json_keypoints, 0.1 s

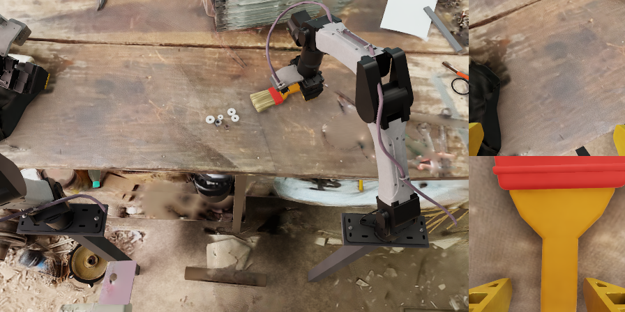R 406 -206 12, -2 1 -100, 90 43 -1, 51. L 269 449 252, 48 -25 -84, -42 -91 4, 94. Camera -253 -15 1011, 40 0 -92, 3 -100 2
{"right": {"points": [407.6, -207.2, 132.4, 373.6, -221.0, 12.7, 437.9, -190.1, 12.2]}, "left": {"points": [211.1, 479.0, 353.1, 244.8, 397.0, 254.3, 292.3, 500.1, 250.3]}}

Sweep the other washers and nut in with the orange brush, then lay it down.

{"right": {"points": [405.7, -206.9, 159.3, 371.0, -221.5, 39.8, 435.9, -190.4, 38.9]}, "left": {"points": [211.1, 479.0, 353.3, 244.7, 396.8, 254.5, 292.4, 500.3, 250.5]}}
